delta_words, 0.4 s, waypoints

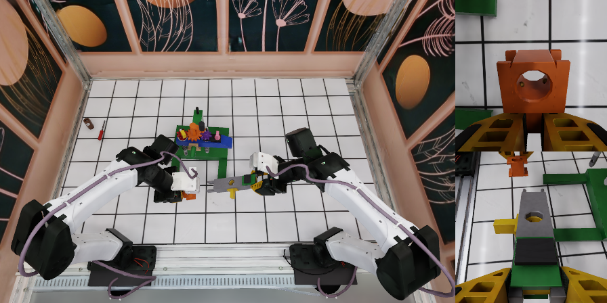R 83 784 350, -77 64 6, 7 -1 100, 34. L -140 857 336, 35 93 0, 2 0 -100, 10. Camera 967, 1 87 49, 100 -1 0

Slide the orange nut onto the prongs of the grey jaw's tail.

R left 21 down 1 near 11 ccw 4 tipleft 4 close 34 L right 0 close 10
